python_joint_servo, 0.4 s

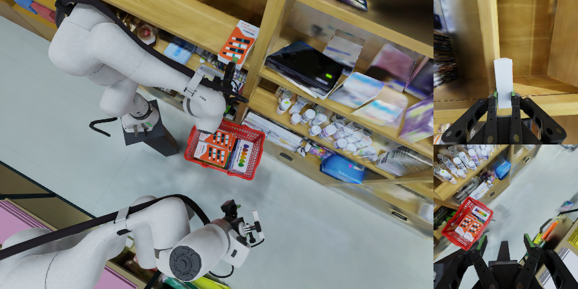R joints -3 -63 -7 -160 -3 126 -5, 348 -354 40, 48 0 -88, 1 -100 1, 90. L joints -35 -6 0 -144 94 91 134, 515 275 20, 61 79 3, -1 -3 100, 32. Camera 287 -230 782, 6 22 -97, 96 -27 0
right.servo_j([-0.051, -1.107, -0.114, -2.800, -0.050, 2.194, -0.083])
right.gripper.move(0.090)
left.servo_j([-0.603, -0.104, 0.004, -2.512, 1.633, 1.588, 2.345])
left.gripper.move(0.032)

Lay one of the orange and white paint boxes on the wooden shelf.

right.gripper.move(0.091)
left.servo_j([-0.603, -0.109, 0.005, -2.515, 1.629, 1.594, 2.343])
left.gripper.move(0.052)
